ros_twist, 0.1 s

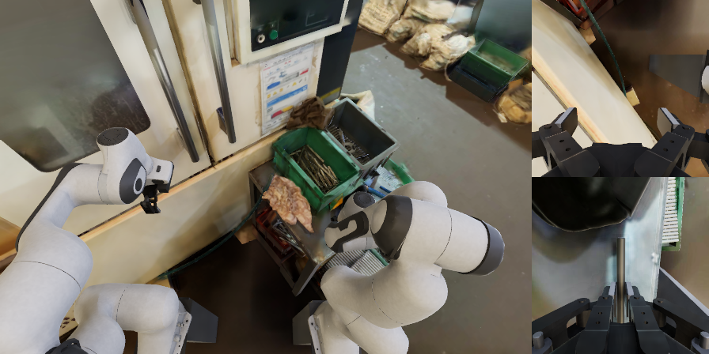R 321 -360 27, 0 1 -100, -81 -58 0, 9. L 331 304 314, 2 -1 -100, -100 0 -2, 85. Camera -84 -48 1138, 53 0 -85, 2 -100 1

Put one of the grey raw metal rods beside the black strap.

right_twist: {linear: {x: 0.000, y: 0.000, z: 0.000}, angular: {x: 0.00, y: 0.00, z: 0.00}}
right_gripper: {position: 0.000}
left_twist: {linear: {x: 0.000, y: 0.000, z: 0.000}, angular: {x: 0.00, y: 0.00, z: 0.00}}
left_gripper: {position: 0.085}
